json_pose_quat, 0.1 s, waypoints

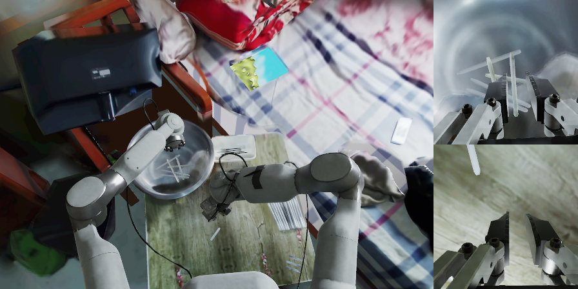R 399 -12 80, 6 5 -100, 76 64 7, 19. L 654 155 128, 16 5 -99, 27 -96 0, 18. Camera 75 16 1336, 44 -3 -90, -6 -100 0
{"right": {"position": [0.399, -0.012, 0.080], "rotation": [0.017, 0.422, 0.906, 0.033], "gripper": 0.019}, "left": {"position": [0.654, 0.155, 0.128], "rotation": [0.013, -0.987, -0.133, -0.085], "gripper": 0.018}}

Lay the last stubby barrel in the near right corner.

{"right": {"position": [0.373, -0.007, 0.077], "rotation": [0.015, 0.413, 0.910, 0.029]}, "left": {"position": [0.655, 0.155, 0.129], "rotation": [0.014, -0.988, -0.131, -0.086], "gripper": 0.020}}
